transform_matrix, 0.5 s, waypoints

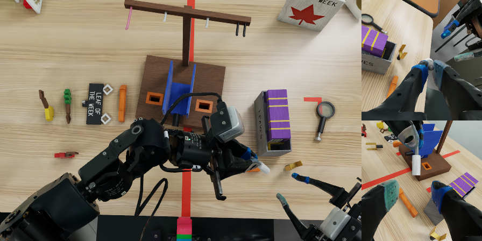R 156 -180 191, 64 72 -26, 77 -61 20, 36. L 198 -121 198, -8 -92 -37, -87 -12 48, 6. Camera 132 7 822, 22 0 -98, 1 -100 0
right matrix: 0.013 0.769 0.639 0.156 0.325 -0.608 0.724 -0.180 0.945 0.199 -0.258 0.191; gripper: 0.036
left matrix: 0.488 -0.869 -0.084 0.198 -0.365 -0.116 -0.924 -0.121 0.792 0.482 -0.374 0.198; gripper: 0.006

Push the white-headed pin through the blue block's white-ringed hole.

right matrix: 0.016 0.770 0.638 0.155 0.328 -0.607 0.724 -0.180 0.945 0.198 -0.262 0.190
left matrix: 0.519 -0.850 -0.089 0.193 -0.335 -0.107 -0.936 -0.122 0.786 0.516 -0.340 0.205; gripper: 0.000
